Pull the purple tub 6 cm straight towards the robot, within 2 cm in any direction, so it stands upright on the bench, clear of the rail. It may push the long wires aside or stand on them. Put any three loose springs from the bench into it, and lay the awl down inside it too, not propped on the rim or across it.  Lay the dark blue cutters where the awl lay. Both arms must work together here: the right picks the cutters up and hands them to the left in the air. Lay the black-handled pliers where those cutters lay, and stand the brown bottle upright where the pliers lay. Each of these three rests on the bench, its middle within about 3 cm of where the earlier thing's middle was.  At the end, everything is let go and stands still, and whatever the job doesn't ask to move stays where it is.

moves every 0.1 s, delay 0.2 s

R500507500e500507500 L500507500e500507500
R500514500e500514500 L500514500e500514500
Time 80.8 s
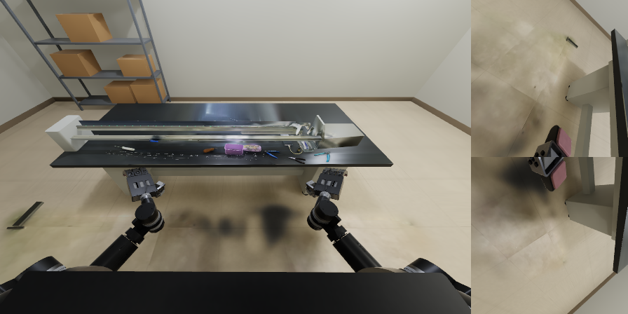C546 R629701373488563577599504513117e624658254 L378701372517562577598496481122e381659254 E500545

R500518500e500518500 L500518500e500518500
R500518500e500518500 L500517500e500518500
R500518500e500518500 L500517500e500518500
R500518500e500517500 L500518500e500517500
R500511500e500511500 L500512500e500511500
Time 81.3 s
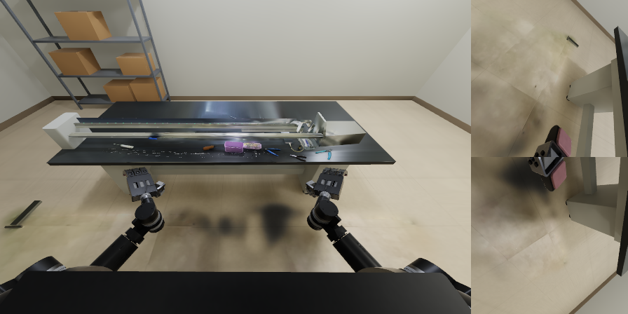C544 R628698382488563577599504513117e623654263 L377697382518561577598496481122e379654264 E500545

R500505500e500506500 L500505500e500506500
R500503500e500504500 L500502500e500504500
R500503500e501505500 L500503500e499505500
R500502500e501506500 L500503500e499506500
R501503500e500504500 L500504500e500504500
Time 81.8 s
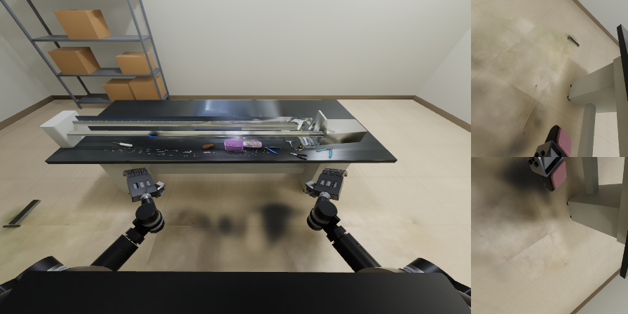C545 R625700379488563577599504513117e620655260 L375699378517562577598496481122e377655260 E500545

R501503500e500503500 L500502500e500503500
R500503500e500504500 L500502500e500504500
R500503500e500505500 L500503500e499505500
R500503500e501506500 L500503500e499506500
R500504500e501505500 L500503500e500505500
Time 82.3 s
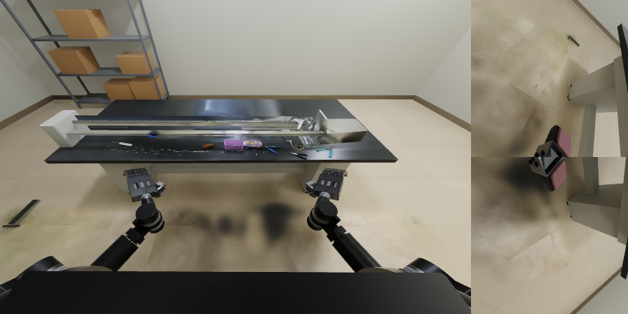C544 R625697381488563577599504513117e620652262 L375696380518562577598496481122e377653262 E500545

R500503500e500503500 L500502500e500503500
R500502500e500504500 L500503500e500504500
R500502500e501505500 L500503500e499505500
R500502500e501505500 Le499505500
R500502500e500503500 Le500503500
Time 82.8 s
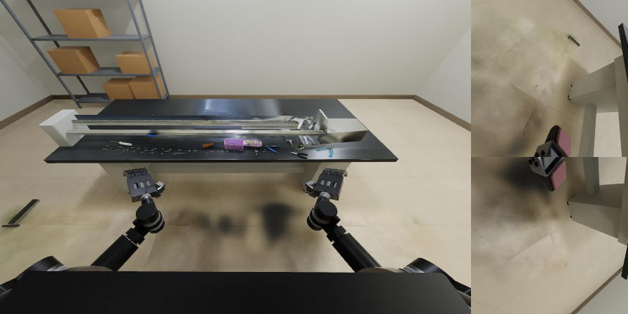C544 R625697381488563577599504513117e620652262 L374696380518562577598496481122e377653262 E500545

Re500501500 Le500501500
Re500501500 Le500501500
Re500501500 Le500501500
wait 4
R474497490500495503491 L517497481501505496495
R447493480500490506491 L534493462501511491495
R439493476500488507500 L537494455501512489500
R438493476501488507500 L536493456501512490500
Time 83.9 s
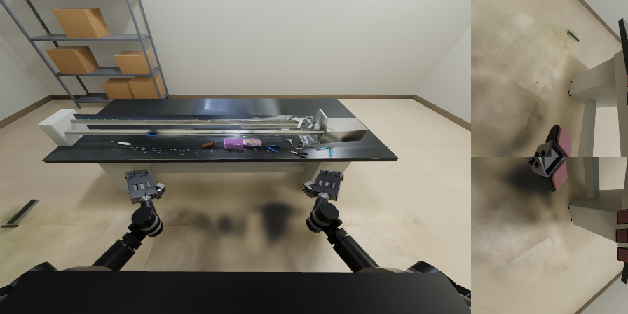C544 R620694377482562576598507517108e622652258 L383693375525560576596491475117e377653256 E500545

R439492475501488508500 L537493456501512490500
R439492475500488508500 L537493455501512490500
R439492476500488507500 L537493455501513490500
R438492476500488507500 L538493455501513490500
R438493476500488507500 L537493455501512490500
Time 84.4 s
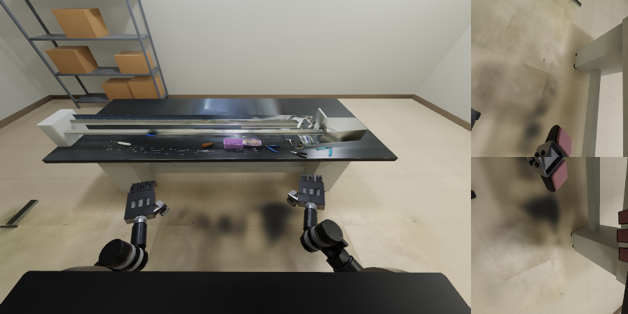C544 R584689363455557569589521541108e617655245 L406688349556549567582472451117e365652232 E500545

R438492476500488507500 L537493455501512490500
R439492476500488507500 L520497475500507495500
R439492476501488507500 L504501494
R440492476501488507500
R438492476500488507500
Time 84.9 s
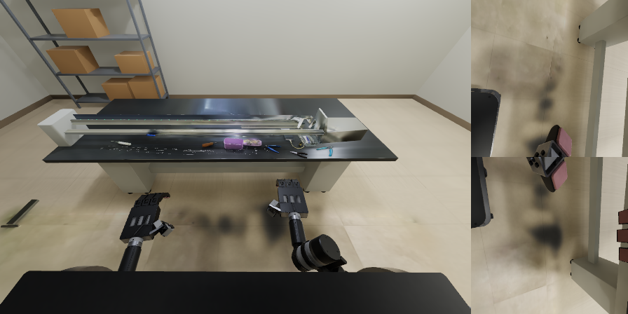C544 R553685352435550558575530558108e612656240 L419686333571540557570463439117e358649220 E500545

R439492476500488507500
R440492476500488507500 Le504500495
R466496486500494504500 Le504500495
R492499497
hold
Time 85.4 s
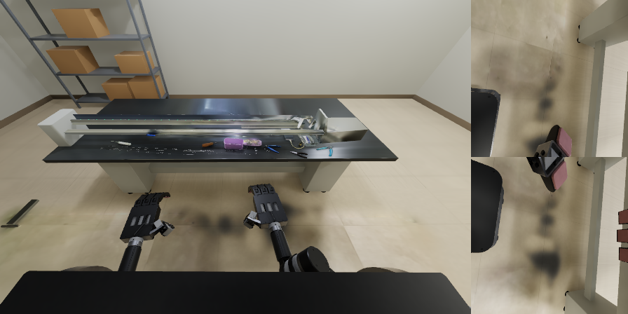C544 R521681340419540542557539573108e605656238 L419686333571540557570463439117e359649219 E500545

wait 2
B505498499
B509497499
B514495500
B518493500
B520492500
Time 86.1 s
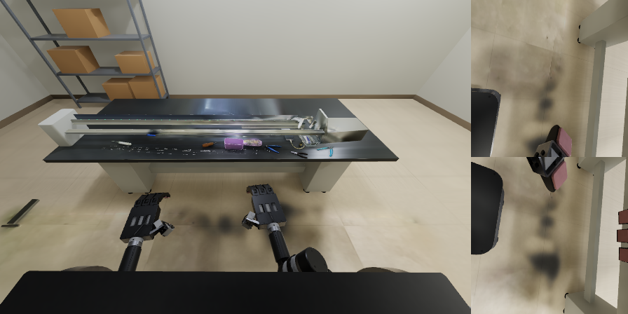C544 R522681340419540542557539573108e605656239 L419686334571540557570463438117e360649220 E500545

B521491500
B521491500
B521491500
B520491500
B520491500
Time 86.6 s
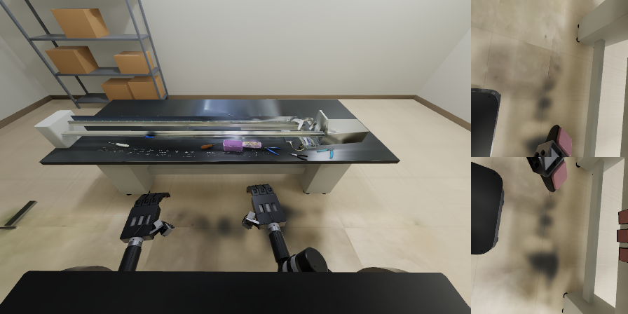C545 R521682339418540542556539573108e604657237 L418687331571540558570463439117e360650216 E500545

B520491500
B520491500
B521491501
B521491501
B521491500
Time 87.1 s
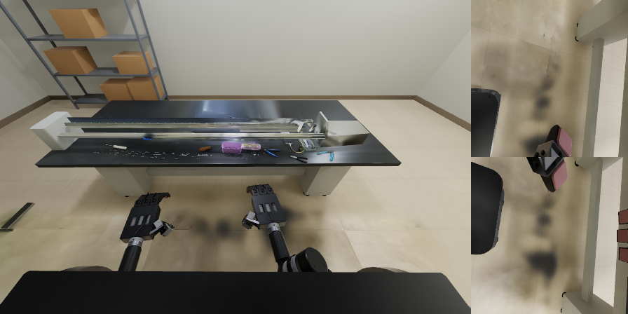C545 R519685337418540542556539573108e602660235 L416690329571540558570463439117e358653214 E500545

B521491500
B521491500
B521491500
B521491500
B520491501
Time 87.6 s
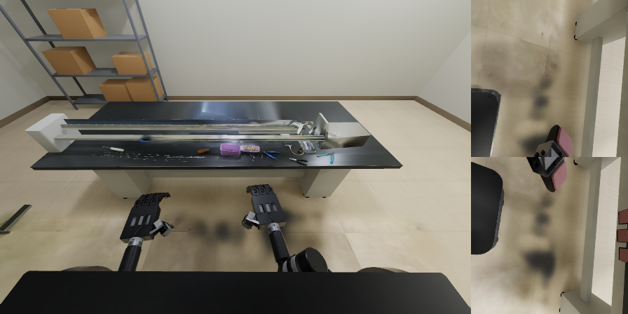C545 R520682340419540543557539573108e603657237 L418687333572540557570463438117e358650219 E500545

B520491501
B520491501
B520492500
B521492500
B521492500
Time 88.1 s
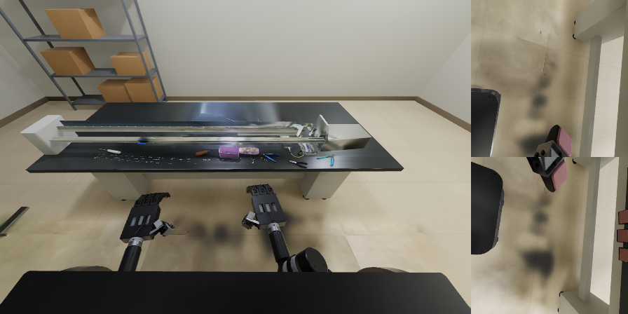C545 R521684337418540541556539573108e605659236 L418689329571540558571463440117e360652214 E500545

B521491500
B521491500
B521491501
B521491501
B520491500
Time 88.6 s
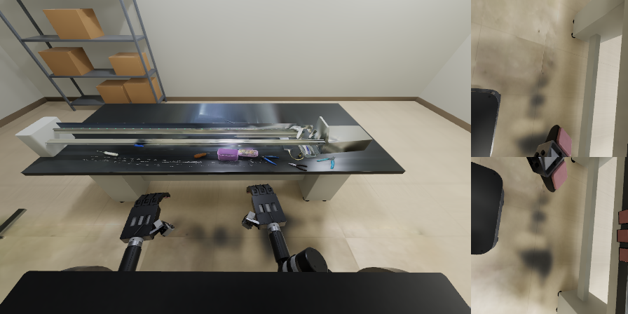C544 R523680337418540542556539573108e606655235 L420685330571540558570463439117e361648215 E500545

B520491500
B520491500
B520491500
B521491501
B521491501
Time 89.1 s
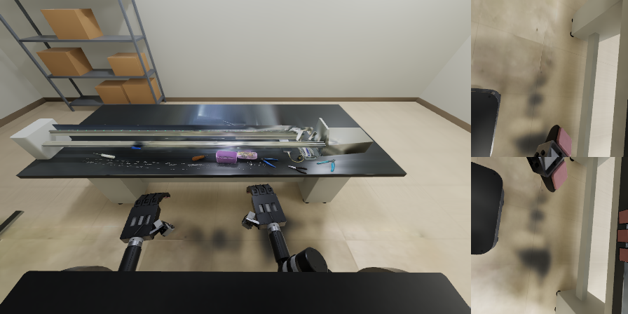C545 R522682339418540542556539573108e606657237 L420687331571540558570463439117e361650216 E500545

B521491500
B521491500
B521491501
B520491501
B520491500
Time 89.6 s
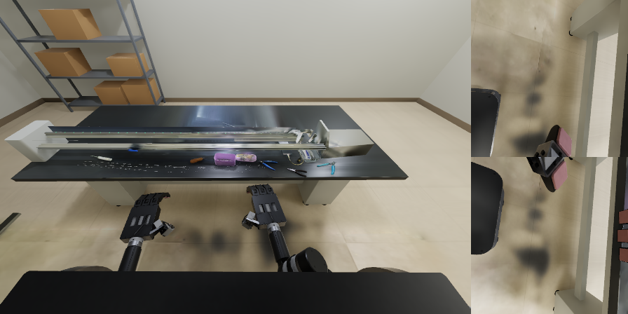C544 R522682339418540542556539573108e606657237 L420687332571540558570463439117e361650217 E500545

B520491501
B520491501
B521491501
B521491501
B521491501
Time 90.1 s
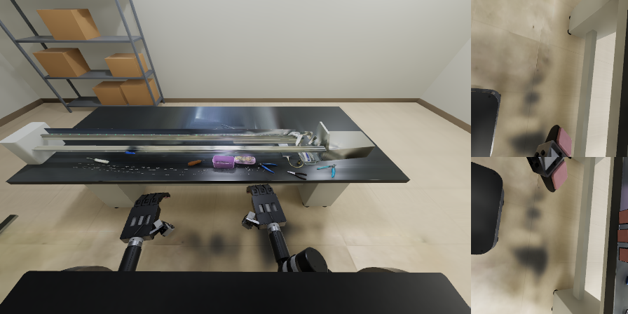C545 R520683340419540542557539573108e603657238 L418688333571540557570463439117e358651219 E500545

B521491501
B521491501
B521491501
B521491501
B520491501
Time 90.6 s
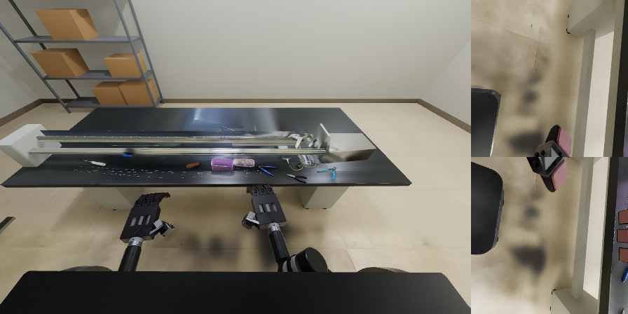C545 R519683341418540542556539573108e602657239 L416688333571540558570463439117e357651219 E500545

B520491501
B520491501
B520492501
B521492501
B521491501
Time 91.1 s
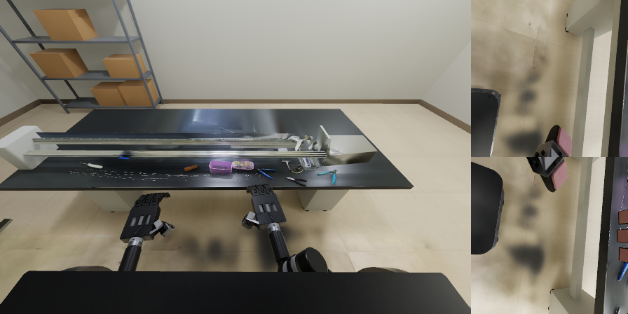C544 R521680339419540542557539573108e604654236 L419685332572540557570463438117e359648218 E500545

B521491501
B521491501
B521491501
B520491501
B520491501
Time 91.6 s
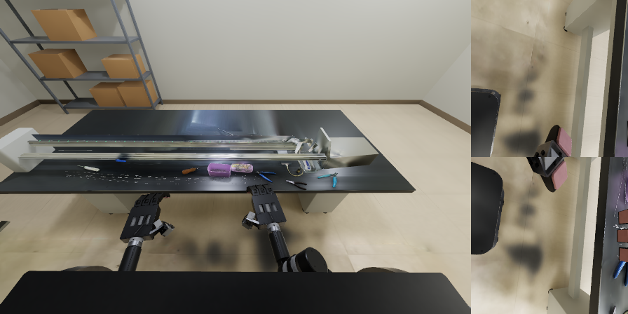C545 R517683337418540542556539573108e601657235 L415688330571540558570463439117e356651215 E500545

B520491501
B521491501
B521491501
B521491500
B521491501
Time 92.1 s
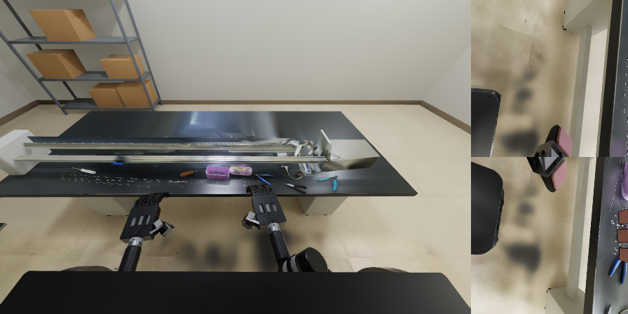C545 R520684339418540542556539573108e604658237 L418689331571540558570463439117e359652216 E500545

B521491501
B520491501
B520491501
B520491501
B521491501
